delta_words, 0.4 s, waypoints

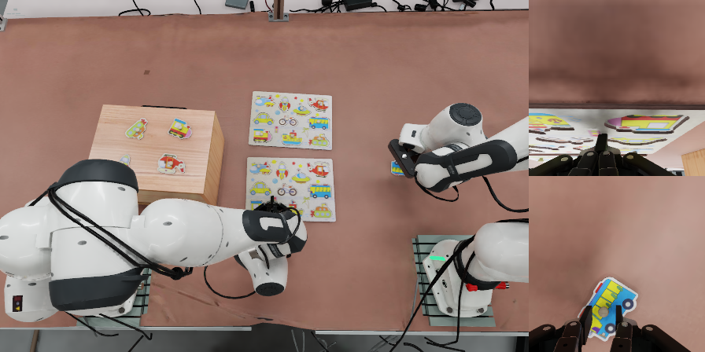R 454 1010 365, 0 100 -1, -39 0 92, 29. L 6 1021 254, 2 62 78, -100 1 1, 0. Camera 1041, -2 95 31, 100 2 0

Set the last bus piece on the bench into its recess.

R left 1 down 12 near 1 cw 1 open 1 L down 28 near 4 tipnear 2 tipleft 1 close 1
